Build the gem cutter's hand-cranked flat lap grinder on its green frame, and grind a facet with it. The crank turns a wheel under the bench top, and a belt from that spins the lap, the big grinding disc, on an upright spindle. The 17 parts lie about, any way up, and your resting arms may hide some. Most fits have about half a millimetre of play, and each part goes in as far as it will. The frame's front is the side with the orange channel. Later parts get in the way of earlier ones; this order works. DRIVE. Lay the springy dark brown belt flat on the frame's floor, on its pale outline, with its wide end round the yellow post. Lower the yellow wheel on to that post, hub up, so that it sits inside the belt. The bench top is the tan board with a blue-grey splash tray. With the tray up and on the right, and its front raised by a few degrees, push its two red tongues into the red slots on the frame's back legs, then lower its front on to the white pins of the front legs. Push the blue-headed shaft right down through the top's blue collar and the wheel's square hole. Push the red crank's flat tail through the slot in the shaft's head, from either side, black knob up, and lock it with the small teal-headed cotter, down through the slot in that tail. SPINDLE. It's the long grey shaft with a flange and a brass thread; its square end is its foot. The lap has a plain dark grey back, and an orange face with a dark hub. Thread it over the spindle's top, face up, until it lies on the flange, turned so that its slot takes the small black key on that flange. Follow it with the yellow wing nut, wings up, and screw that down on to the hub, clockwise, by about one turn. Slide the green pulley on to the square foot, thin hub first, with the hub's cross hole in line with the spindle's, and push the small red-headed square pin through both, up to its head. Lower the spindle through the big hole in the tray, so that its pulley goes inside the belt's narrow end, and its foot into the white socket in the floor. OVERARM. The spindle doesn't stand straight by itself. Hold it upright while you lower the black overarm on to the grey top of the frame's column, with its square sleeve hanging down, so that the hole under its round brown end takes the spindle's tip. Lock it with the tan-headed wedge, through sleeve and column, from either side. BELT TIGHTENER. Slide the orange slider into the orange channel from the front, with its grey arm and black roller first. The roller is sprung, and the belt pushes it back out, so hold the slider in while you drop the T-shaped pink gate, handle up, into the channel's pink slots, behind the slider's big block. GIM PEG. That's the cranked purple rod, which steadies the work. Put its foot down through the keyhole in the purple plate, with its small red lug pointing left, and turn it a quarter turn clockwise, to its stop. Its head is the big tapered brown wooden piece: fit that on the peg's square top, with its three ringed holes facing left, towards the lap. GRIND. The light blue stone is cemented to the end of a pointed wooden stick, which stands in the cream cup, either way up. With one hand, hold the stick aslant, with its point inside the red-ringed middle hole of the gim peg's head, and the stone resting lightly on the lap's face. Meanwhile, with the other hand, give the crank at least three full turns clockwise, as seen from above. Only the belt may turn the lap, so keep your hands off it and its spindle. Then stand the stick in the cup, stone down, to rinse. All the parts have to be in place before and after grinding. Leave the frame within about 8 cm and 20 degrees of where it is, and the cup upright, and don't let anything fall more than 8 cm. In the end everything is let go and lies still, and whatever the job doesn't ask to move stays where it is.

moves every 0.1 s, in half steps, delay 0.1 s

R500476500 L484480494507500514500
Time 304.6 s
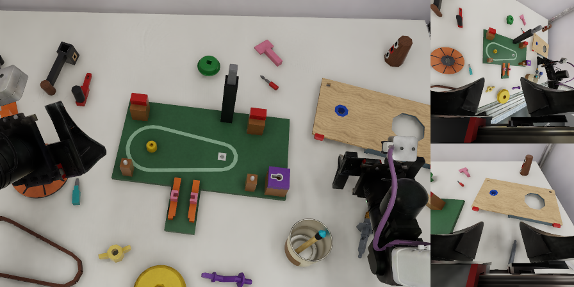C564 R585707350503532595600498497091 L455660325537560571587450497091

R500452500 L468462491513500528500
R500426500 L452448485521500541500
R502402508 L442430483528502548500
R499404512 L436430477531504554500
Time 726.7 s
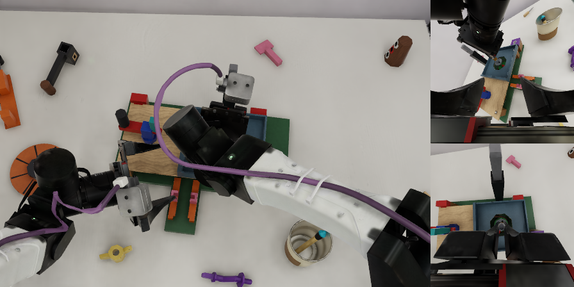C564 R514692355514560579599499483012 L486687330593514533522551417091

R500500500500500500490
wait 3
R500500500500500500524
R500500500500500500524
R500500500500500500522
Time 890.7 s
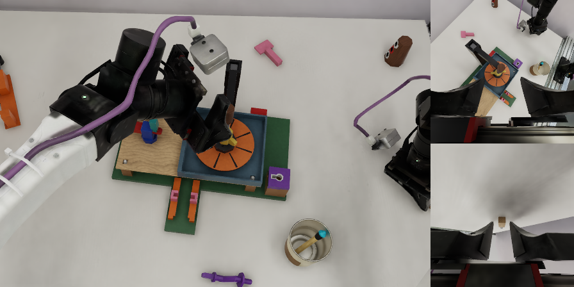C564 R620719330520595475573503568029 L506666347577550539553484417091

R500498500500500500472
R502498501500500500486
R502498501500500500486
R501498503500500500486
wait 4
R497474508504504498490
R493450514509508497490
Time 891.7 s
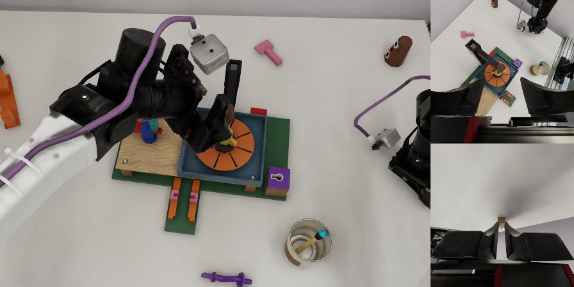C564 R620719330519595475573503568015 L506666347577550539553484417091

R483444525522520493490
R474446531533530491490
R467450535540538491490
R463450545550540490490
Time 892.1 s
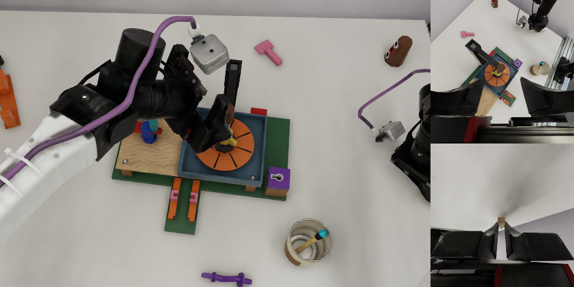C564 R619715332520596479580497561015 L506666347577550539553484417091

R461454548553542492490
R459460550555544493490
R458464549554544498490
R457466550555544501490
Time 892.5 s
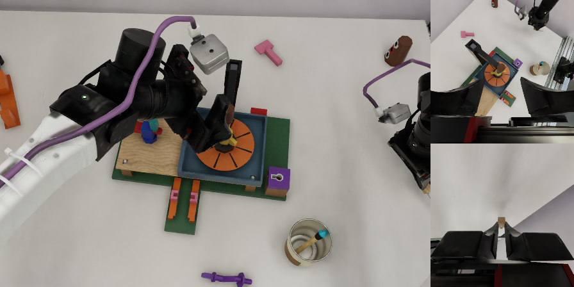C564 R614710338521598495589484544015 L506666347577550539553484417091

R456466552555544503490
R456462555557544504490
R454460558558542507490
R453458560558542510490
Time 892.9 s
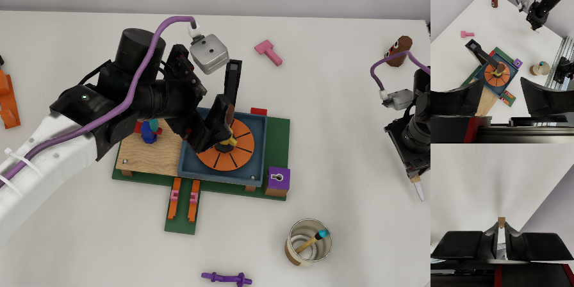C564 R610709342520598508594479525015 L506666347577550539553484417091

R450456560560542514490
R449454562562542515490
R448452564562540519490
R448448567562540519490
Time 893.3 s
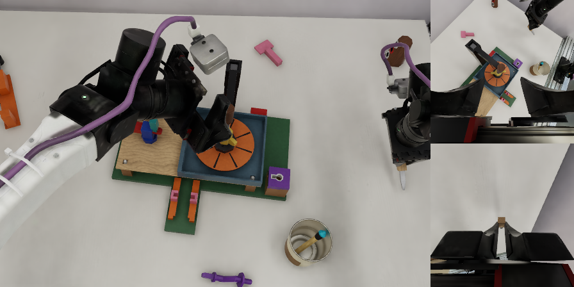C564 R603706348518595524598480504015 L506666347577550539553484417091

R447446568561538524490
R446444567563538525490
R444442566562536529490
R443438568562534529490
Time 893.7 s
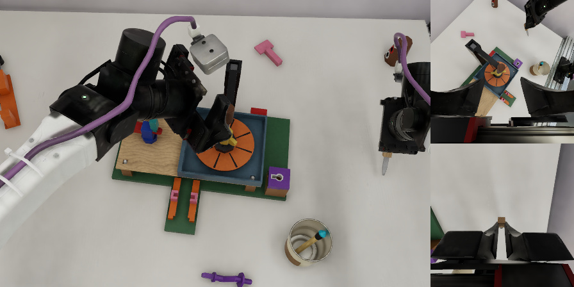C564 R596703354515590542598492482015 L506666347577550539553484417091

R442432569563532532490
R442430569563532535490
R441428567561530538490
R441424564563528539490
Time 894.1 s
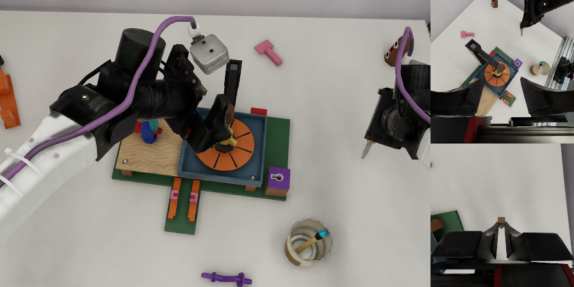C564 R588700361511582556594509468015 L506666347577550539553484417091

R439422563562526541490
R438420560562526544490
R437414559563524547490
R437412559562522548490
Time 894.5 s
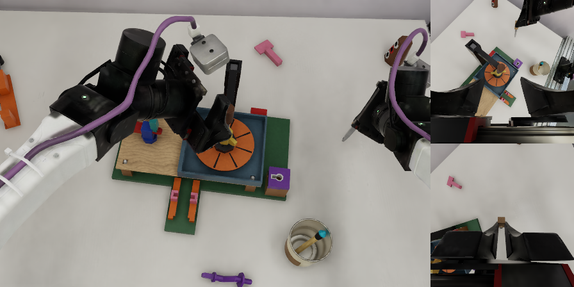C564 R582697366506574567588528461015 L506666347577550539553484417091

R437408554560520550490
R434406552562518551490
R436404546561516553490
R433404542560514554490
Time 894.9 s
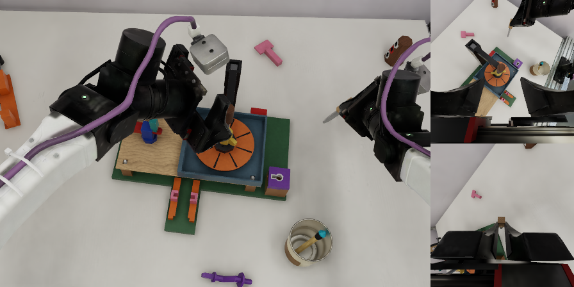C564 R574693371501562579576550460015 L506666347577550539553484417091

R436400539560512554490
R436398534560510557490
R436402527558508558490
R437404523557506559490
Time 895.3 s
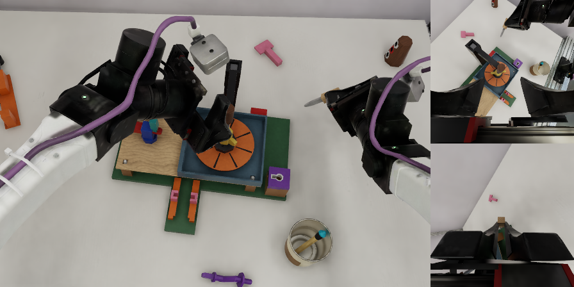C564 R566690375494548588561571465015 L506666347577550539553484417091

R436408517555504561490
R435414512555502561490
R436428503551500560490
R437438497548498561490
